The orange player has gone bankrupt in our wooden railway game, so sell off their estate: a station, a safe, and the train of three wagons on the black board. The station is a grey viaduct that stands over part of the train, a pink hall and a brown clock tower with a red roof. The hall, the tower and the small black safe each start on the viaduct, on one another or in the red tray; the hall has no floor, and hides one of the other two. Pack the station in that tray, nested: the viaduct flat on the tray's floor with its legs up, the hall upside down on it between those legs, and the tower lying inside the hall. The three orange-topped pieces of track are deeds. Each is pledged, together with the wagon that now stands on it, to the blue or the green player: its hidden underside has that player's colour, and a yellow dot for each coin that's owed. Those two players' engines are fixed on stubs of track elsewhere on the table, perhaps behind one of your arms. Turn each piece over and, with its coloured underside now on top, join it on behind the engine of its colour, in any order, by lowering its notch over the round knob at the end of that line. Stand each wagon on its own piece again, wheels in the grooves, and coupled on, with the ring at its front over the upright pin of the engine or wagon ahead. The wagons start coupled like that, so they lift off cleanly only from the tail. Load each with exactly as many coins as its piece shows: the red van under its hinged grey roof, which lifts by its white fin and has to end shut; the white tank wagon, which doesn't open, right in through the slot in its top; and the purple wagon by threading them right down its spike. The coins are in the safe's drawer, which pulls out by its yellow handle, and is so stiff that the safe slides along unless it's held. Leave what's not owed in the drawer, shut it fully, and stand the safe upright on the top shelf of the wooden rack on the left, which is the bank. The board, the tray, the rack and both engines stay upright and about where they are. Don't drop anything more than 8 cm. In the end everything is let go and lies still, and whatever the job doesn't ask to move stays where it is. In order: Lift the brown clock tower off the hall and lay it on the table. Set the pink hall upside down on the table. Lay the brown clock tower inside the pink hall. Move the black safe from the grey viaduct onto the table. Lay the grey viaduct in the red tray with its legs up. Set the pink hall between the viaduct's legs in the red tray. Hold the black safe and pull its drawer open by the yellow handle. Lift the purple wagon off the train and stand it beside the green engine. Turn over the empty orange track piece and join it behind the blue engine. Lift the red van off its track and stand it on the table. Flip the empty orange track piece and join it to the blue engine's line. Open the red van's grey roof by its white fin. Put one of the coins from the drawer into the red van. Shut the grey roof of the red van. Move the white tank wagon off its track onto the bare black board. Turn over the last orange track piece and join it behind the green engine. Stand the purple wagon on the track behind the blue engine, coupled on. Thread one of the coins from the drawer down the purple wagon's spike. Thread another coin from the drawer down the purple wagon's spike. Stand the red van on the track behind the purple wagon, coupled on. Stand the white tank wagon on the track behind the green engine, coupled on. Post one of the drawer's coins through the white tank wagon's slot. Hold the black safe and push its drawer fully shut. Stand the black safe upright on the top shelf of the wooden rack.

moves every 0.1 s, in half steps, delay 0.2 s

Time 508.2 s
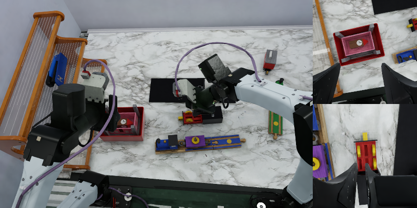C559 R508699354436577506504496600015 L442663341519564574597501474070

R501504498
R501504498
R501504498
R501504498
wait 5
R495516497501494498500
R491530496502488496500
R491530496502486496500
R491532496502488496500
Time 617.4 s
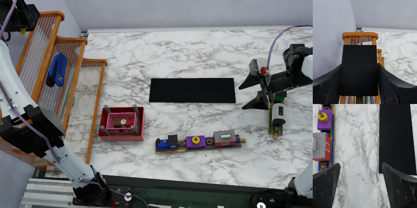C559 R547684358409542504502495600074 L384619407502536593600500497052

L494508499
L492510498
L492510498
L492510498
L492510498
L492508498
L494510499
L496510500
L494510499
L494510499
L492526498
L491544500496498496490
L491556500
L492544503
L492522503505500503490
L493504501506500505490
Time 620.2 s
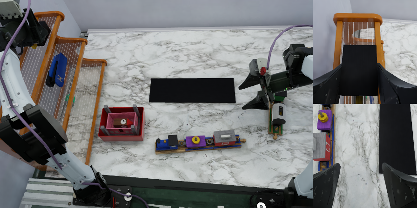C559 R547684358409542504502495600074 L384635407504541591600497497052

L496488498
L496490498
L496490498
L496490498
L496490498
L496490498
L496490498
L496490498
L496492498
L496496498
L496502500
L496506500
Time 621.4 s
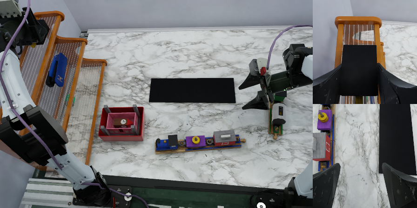C559 R547684358409542504502495600074 L384633407503539592600498497052

L496508500
L496508500
L496506500
L496506500
L491514500
L487520500501498503490
L487518498
L487520498
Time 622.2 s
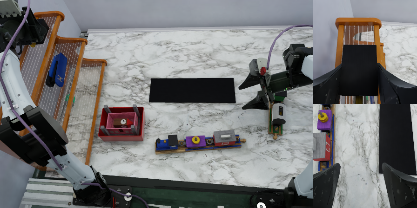C559 R547684358409542504502495600074 L384634407503538592600499497052

L489512499
L491508500
L491512500
L493518501
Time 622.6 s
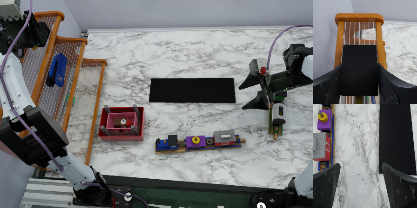C559 R547684358409542504502495600074 L384636407503538592600499498052

L493518501
L492518498
L494518499
L494518499
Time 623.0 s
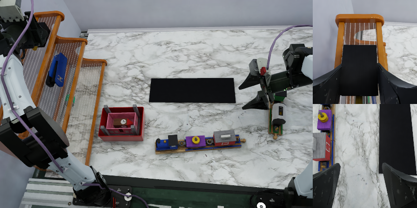C559 R547684358409542504502495600074 L383636407502536593600500498052

L495518497495500497490
L495518497495500497490
L495518497495500497490
L495518497495500497490
L495518497495500497490
L495518497495500497490
L496518498495500497490
L498518499495500497490
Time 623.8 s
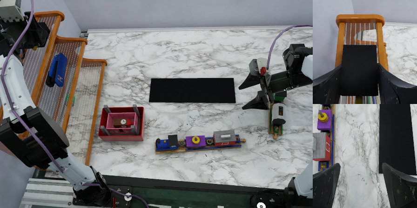C559 R547684358409542504502495600074 L383636407502536593600500498052

L500518500495500497490
L500518500495500497490
L500518500495500497490
L502518501495500497490
L500518500495500497490
L500516500495500497490
L500510500496500498490
L498502499500500500490
L498502499500500500519
L498504499500500500519
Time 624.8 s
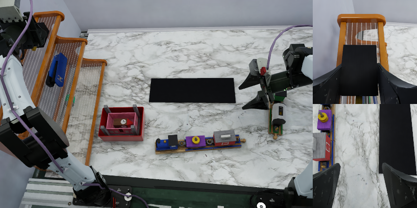C559 R547684358409542504502495600074 L383636407502536593600500498052

L498504499500500500518
L498506499
L499508497
L499508497
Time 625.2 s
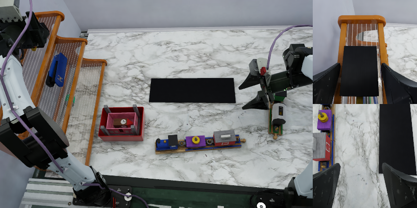C559 R547684358409542504502495600074 L382636407502535594600500498069

L499508497
L503488486500500500500
L504468475504502502500
L505456458
L506450445
L506454436
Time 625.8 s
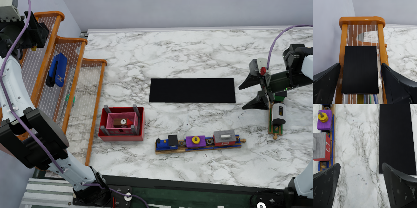C559 R547684358409542504502495600074 L382633405502533595600501498069

L506458431494502499500
L506460431492502498500
L507462432490502497500
L511478452490502497500
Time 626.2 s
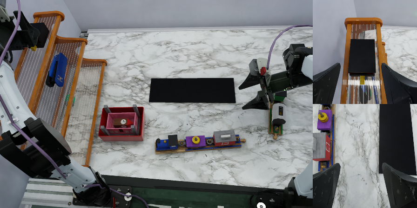C559 R547684358409542504502495600074 L381624396501531595600501498069

L513496471490504497500
L511518488488502496500
L502530496487500495500
L500526500488500496500
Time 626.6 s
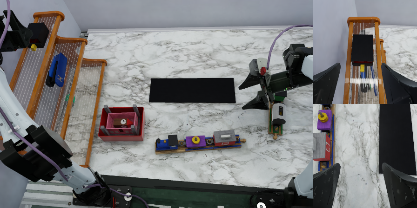C559 R547684358409542504502495600074 L382620390502532595600501498069

L500524500490500497500
L497522501490500497500
L497520501492500498500
L497520501492500498500
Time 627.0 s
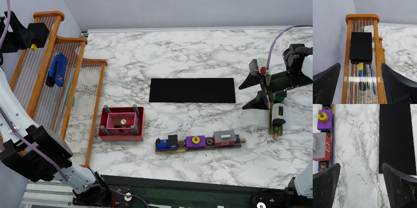C559 R547684358409542504502495600074 L382621390502533594600500498069

L497520501492500498500
L497520501492500498500
L499520502492500498500
L499520502492500498500
L496516503494498499500
L497514505
L496512504
L496512504
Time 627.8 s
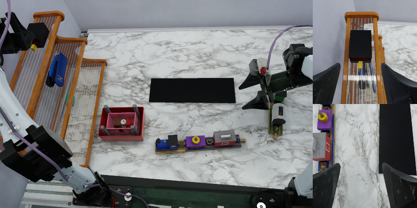C559 R547684358409542504502495600074 L382622389502534594600500498069

L496512504
L496512504
L496512504
L496512504
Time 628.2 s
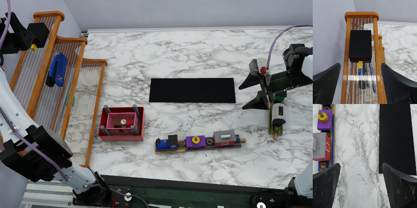C559 R547684358409542504502495600074 L382622389502534594600500498069

L496512504
L496512504
L496512504
L496512504
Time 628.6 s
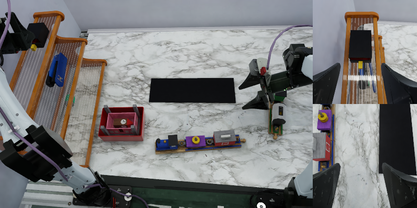C559 R547684358409542504502495600074 L382622389502534594600500498069

L496512504
L496512504
L496512504
L496512504
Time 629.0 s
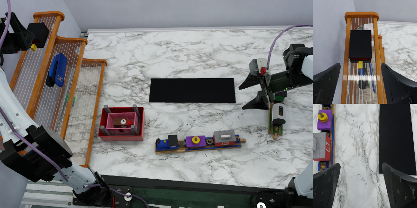C559 R547684358409542504502495600074 L382622389502534594600500498069

L494512504
L496512504
L494512504
L494512504
L494512504
done
